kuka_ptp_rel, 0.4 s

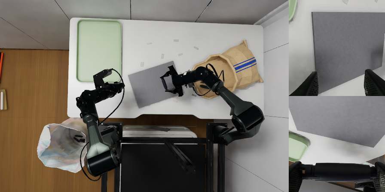R joints 32 111 -70 51 51 62, 266 23 142, -11 64 -76, -90 -40 -20, 71. L joints 24 72 -36 -44 60 23, 240 263 186, 32 -50 -80, 29 -75 59, 44. Camera 160 190 1116, 4 -6 -100, 2 -100 6

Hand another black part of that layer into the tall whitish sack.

R: PTP_REL {A1 3.39, A2 4.53, A3 -6.87, A4 3.81, A5 1.99, A6 -2.70}
R: GRIP(29.8)
L: PTP_REL {A1 -15.55, A2 -2.38, A3 1.04, A4 -3.67, A5 -7.56, A6 -7.07}
L: GRIP(44.4)
